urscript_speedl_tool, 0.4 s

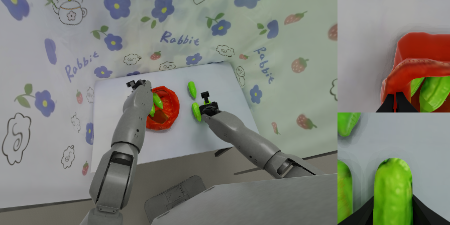R 241 909 454, 17 80 58, 94 -30 13, 42. L -181 842 447, -30 94 14, 81 17 57, 2. Base. Head -26 65. Camera 954, 0 91 42, 100 0 0

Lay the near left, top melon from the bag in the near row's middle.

speedl(in_tool([-0.010, 0.000, 0.022, -0.01, 0.00, 0.00]), a=5) # right
rq_move(154) # right
speedl(in_tool([0.000, 0.000, 0.000, 0.00, 0.00, 0.00]), a=5) # left
rq_move(255) # left
set_base([0.000, 0.000, 0.000])
set_head([0.00, 0.00])
